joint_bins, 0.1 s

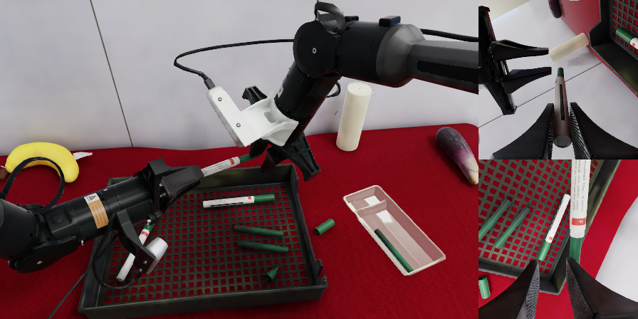R joints 27 117 -96 7 55 -95, 406 -51 170, 21 30 -93, 83 45 33, 23. L joints -14 113 -41 48 -64 99, 374 58 172, 53 -83 -15, 28 35 -89, 13. Camera -16 6 570, 73 -4 -69, -8 -100 -3

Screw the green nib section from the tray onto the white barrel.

130 128 134 125 128 128 62 128 128 128 128 128 128 0
